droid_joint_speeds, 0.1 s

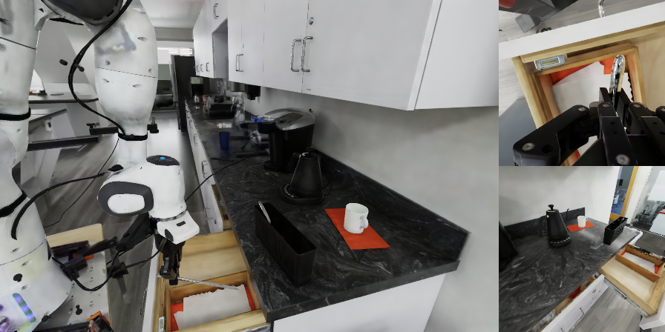R joints -6 21 4 -168 15 189 13, 285 -33 196, -3 -1 -100, 50 86 -3, 11. Camera 188 -570 724, 50 79 -36, 85 -53 1

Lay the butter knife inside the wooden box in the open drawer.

[-0.02, -0.01, 0.00, 0.02, 0.04, -0.05, -0.03, 1.00]
